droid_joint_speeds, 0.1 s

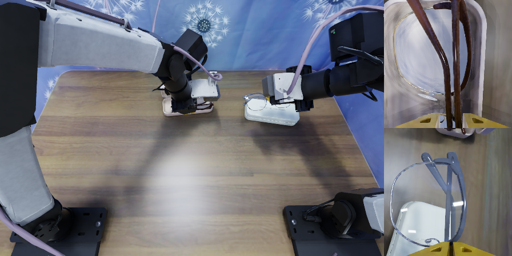R joints 7 74 44 -29 -28 -90, 290 -195 123, 39 53 -75, 85 10 51, 1. L joints -41 117 78 -34 4 42, 327 15 29, 18 -24 -95, -98 -13 -16, 13. Camera -14 12 498, 48 -1 -87, -1 -100 0

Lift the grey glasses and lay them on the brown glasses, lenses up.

[0.00, 0.00, 0.00, 0.00, 0.00, 0.00, 1.00, 0.00, 0.00, 0.00, 0.00, 0.00, 0.00, 0.94]
